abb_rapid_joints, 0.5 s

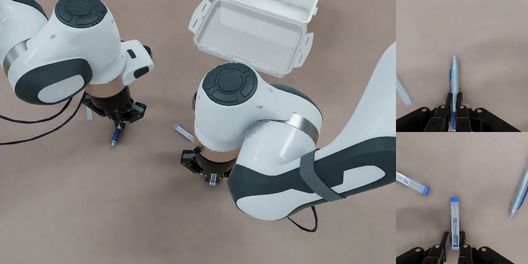R joints 42 27 17 -125 -13 151 78, 274 -43 14, 0 1 -100, -17 -99 -1, 17. L joints -21 27 -21 -128 20 152 -44, 397 159 15, 0 0 -100, -25 -97 0, 8. Camera 0 -3 799, 43 -1 -90, 0 -100 1
T_ROB_R: MoveAbsJ [42.2,26.9,17.1,-125.3,-13.3,151.2,78.3], vmax, fine, tool0;
T_ROB_R: g_MoveTo 17.5;
T_ROB_L: MoveAbsJ [-21.2,27.3,-20.8,-127.6,20.2,151.6,-43.7], vmax, fine, tool0;
T_ROB_L: g_MoveTo 8.4;

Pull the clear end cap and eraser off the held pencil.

T_ROB_R: MoveAbsJ [41.4,16.5,18.5,-128.1,-15.4,142.1,69.1], vmax, fine, tool0;
T_ROB_R: g_MoveTo 16.7;
T_ROB_L: g_MoveTo 4.7;
